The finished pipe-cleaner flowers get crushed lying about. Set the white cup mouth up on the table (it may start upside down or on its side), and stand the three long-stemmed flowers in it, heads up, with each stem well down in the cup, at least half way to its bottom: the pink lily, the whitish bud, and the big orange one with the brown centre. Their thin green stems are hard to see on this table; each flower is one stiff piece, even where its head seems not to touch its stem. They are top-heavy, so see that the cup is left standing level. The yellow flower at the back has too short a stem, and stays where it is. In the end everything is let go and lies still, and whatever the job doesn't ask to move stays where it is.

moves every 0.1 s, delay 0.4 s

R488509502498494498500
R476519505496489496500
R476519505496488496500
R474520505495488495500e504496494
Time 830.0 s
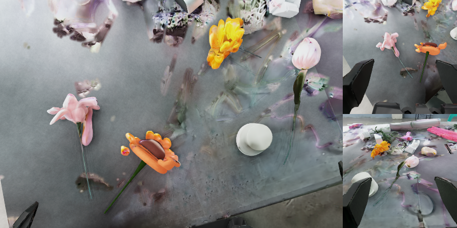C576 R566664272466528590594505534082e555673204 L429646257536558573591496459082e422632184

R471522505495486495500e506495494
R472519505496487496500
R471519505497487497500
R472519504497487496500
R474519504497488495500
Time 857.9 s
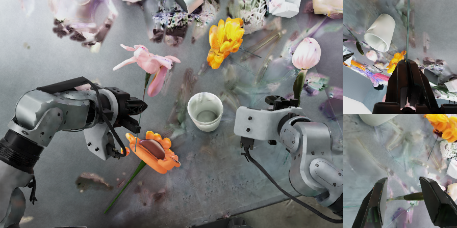C576 R532688296481586548517455588040e566648239 L476678297554580525423536552000e429632251

R508501499495514509500 L531478511515512493500
R506502499496512507500 L526481510512510494500
R506502499496512507500 L527481511513509494500
R508502499495514508500 L532480512514510493500
R507502499495512507500 L528481512513508493500
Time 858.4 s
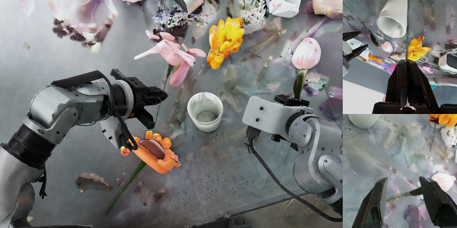C576 R535688296479586547538463585040e565650238 L487672301565571527435533568000e432632254

R507502498495512507500 L527482513514507494500
R508503498495513508500 L532481513515508493500
R506502498496511508500 L530484511513507493500
R508502498495513508500 L525492510512506493500
R509502498494515510500 L526499508512506493500
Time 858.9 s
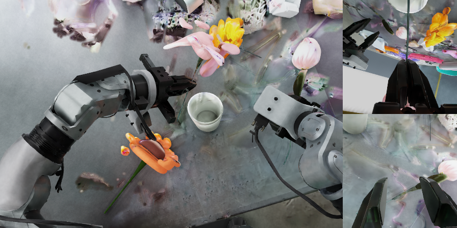C576 R538688296478586546557473578040e565652238 L499666304575560528449526582000e437634257

R510503498493518511500 L519514504510504495500
R511502498493518511500 L509525501507502498500e503512500
R507502497495512507500 L503519499504501499500e500504499
R507502497495512507500 L503520498503501499500
R507503497495513508500 L501526497
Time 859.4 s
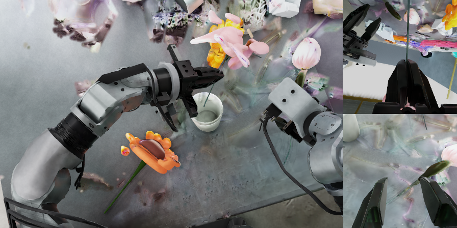C576 R541689296476586545575487565040e563654238 L511665307584547528460518590000e443638260

R506503497495511507500 L501522498
R506502497495511507500 L501523498
R506502497495511507500 L502521498
R505502498496511507500 L501523498e506507501
R503501499497507504500 L502512500e505499503
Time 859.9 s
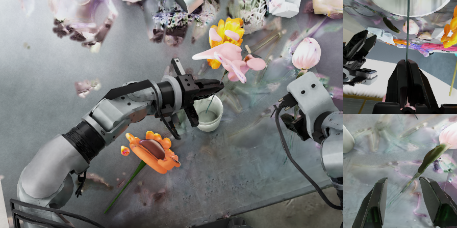C576 R545689295474586544588502548040e562655238 L511679305584545529461516591000e443644259

R505501499496509506500 L502504501
R508501498495513508500 L504498500
R510501498494517511500 L503498500
R507500497494517512500 L503497500
R502499495494515514500 L503497500
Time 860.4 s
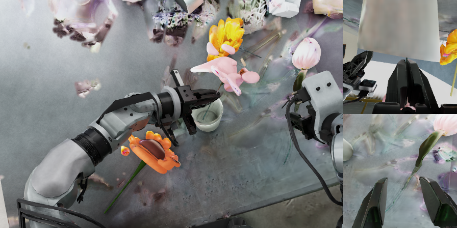C576 R547689295472585544593513533040e561656239 L510688304584545529461514591000e444648259

R500500496494513513500 L503498500
R503500497495511510500 L502498501e503493503
R504501497495510509500 L502498501e503493503
R504499497496510508500
R505499497496510508500
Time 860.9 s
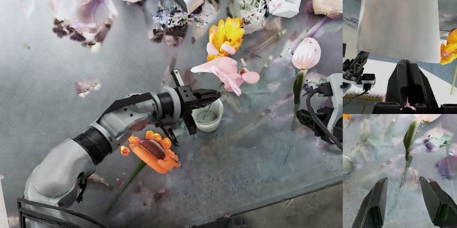C576 R552689294471585545596529508040e564653238 L511688304585545529461514591000e444648259

R501499498498506506500
R500500498499502503500
R498501498
R498501497
R498501498
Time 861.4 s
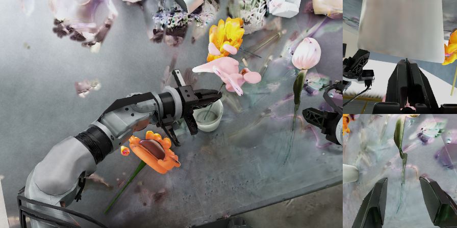C576 R555689294468583545591541489040e565652237 L511688304585545529461514591000e445646259

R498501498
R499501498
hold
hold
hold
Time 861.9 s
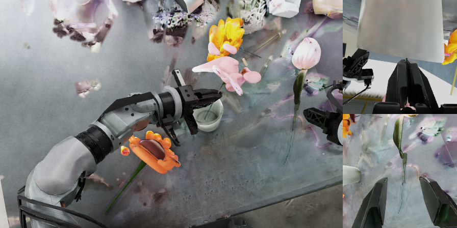C576 R555689293467583546590542488040e565653237 L511688304585544529461514591000e445646260

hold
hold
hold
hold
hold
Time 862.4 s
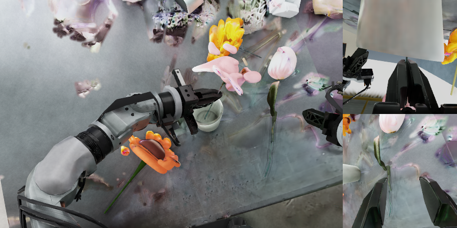C576 R554689293467583545590542488040e565653237 L511688304585544529461514591000e445646260

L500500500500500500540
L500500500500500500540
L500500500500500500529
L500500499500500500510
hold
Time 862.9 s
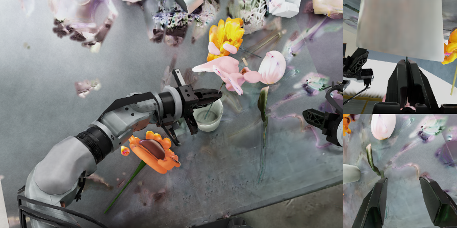C576 R554689293467583545590542488040e565653237 L511688304585544529461514591006e445646260

hold
hold
L487494495
L474487490
L479488490
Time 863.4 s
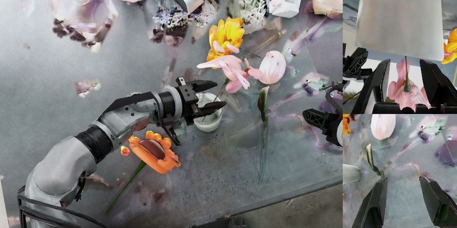C576 R554689293467583545590542488040e565653237 L511688305585544529461514591039e444646259

L483488485498501500500
L478487484497500502500
L473486482496496505500
L479489478494494508500
L484497475491491511500
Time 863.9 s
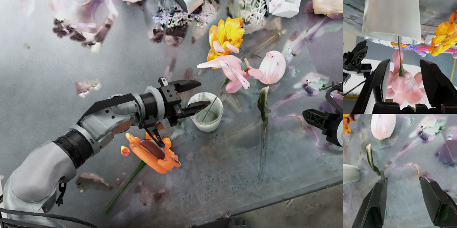C576 R554689293467583545590542488040e565653237 L503684302584544530460514591039e436641256

L485503473490489514500
L488510469489489517500
L487514467488489518500
L484515466488489518500
L480514466488489519500
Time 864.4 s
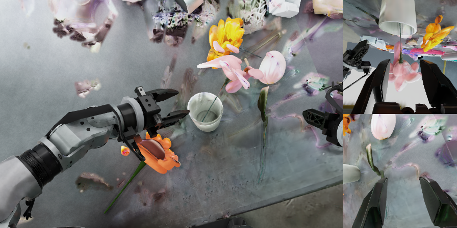C576 R554689293467583545590542488040e565653237 L492678297575555537449513585039e428633250

L477510465489489519500
L475508463489490520500
L472507461489491520500
L473507461489492520500
L481506472491495514500
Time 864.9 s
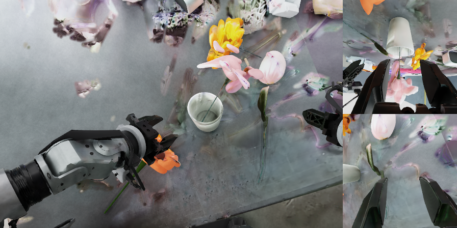C576 R554689293467583545590542488040e565653237 L485680285551576540432507573039e425627246

L484508474491496513500
L483510477492496513500
L484510476492497513500e501504503
L489508482493498509500e500505503
L493507485494499507500
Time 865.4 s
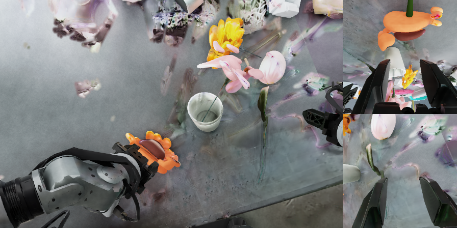C576 R554689293467583545590542488040e565653237 L475681273524590536423495564039e424623243

L493506488495500507500
L493507487495500507500
L493507488495499506500
L494507488495499506500
L494507489495499505500
